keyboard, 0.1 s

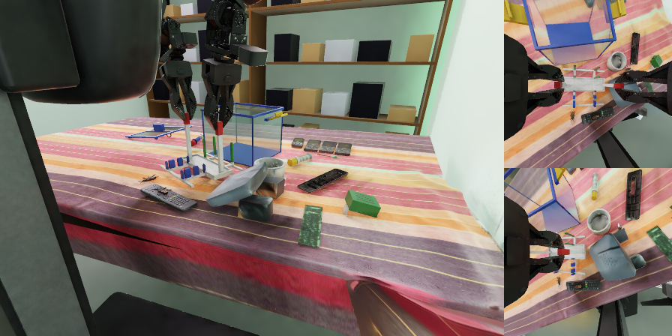R -91 157 688, -14 98 16, -75 0 -66, 16. L -203 159 815, 20 95 -23, -75 0 -66, 16. Camera 321, 0 38 93, 100 0 0

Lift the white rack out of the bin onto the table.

R> f1 x16 L> f1 x16
